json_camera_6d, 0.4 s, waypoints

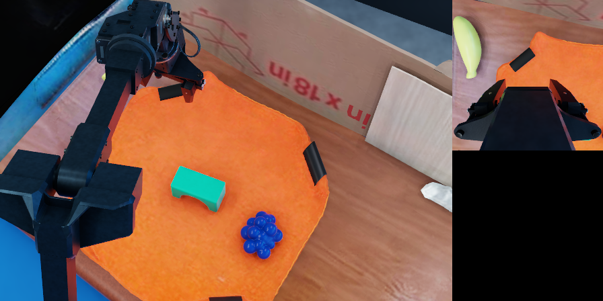R -71 -84 916, 5 34 94, 92 36 -18, 56. Camera 843, 0 -46 -89
{"arm": {"position": [-0.071, -0.084, 0.916], "rotation": [0.398, -0.870, 0.292, 0.916, 0.360, -0.178], "gripper": 0.056}}

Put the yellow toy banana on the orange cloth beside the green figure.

{"arm": {"position": [-0.132, -0.159, 0.975], "rotation": [0.321, -0.918, 0.234, 0.944, 0.290, -0.156], "gripper": 0.056}}
